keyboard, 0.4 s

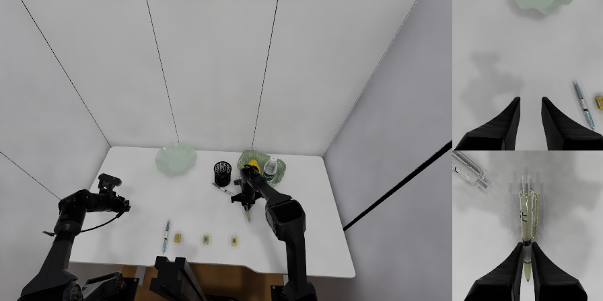R 112 937 428, 3 98 -18, 99 0 17, 9. L -376 774 369, 14 89 44, 95 0 -31, 24. Camera 965, 1 78 63, 100 -2 0

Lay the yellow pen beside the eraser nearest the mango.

R> a10 r25 s12 i1 x6
